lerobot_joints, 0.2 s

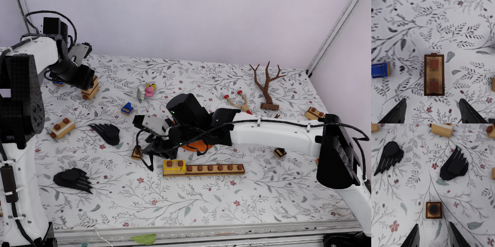R joints 62 144 119 -22 -12 -12, 298 177 66, 17 69 -70, 97 -24 0, 39. L joints 3 125 100 -38 11 21, 531 392 90, 47 -18 -87, -36 -93 0, 68. Camera -122 206 699, 62 -18 -77, -10 -98 15
{"right_j1.pos": 62.2, "right_j2.pos": 144.2, "right_j3.pos": 119.3, "right_j4.pos": -21.6, "right_j5.pos": -11.8, "right_j6.pos": -11.9, "right_grip.pos": 40, "left_j1.pos": 2.9, "left_j2.pos": 125.0, "left_j3.pos": 99.8, "left_j4.pos": -38.0, "left_j5.pos": 10.9, "left_j6.pos": 20.9, "left_grip.pos": 71}

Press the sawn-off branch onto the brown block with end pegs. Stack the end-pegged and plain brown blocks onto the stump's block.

{"right_j1.pos": 62.2, "right_j2.pos": 144.7, "right_j3.pos": 119.8, "right_j4.pos": -21.6, "right_j5.pos": -11.8, "right_j6.pos": -11.8, "right_grip.pos": 40, "left_j1.pos": 2.9, "left_j2.pos": 125.0, "left_j3.pos": 99.8, "left_j4.pos": -38.0, "left_j5.pos": 10.9, "left_j6.pos": 20.9, "left_grip.pos": 69}
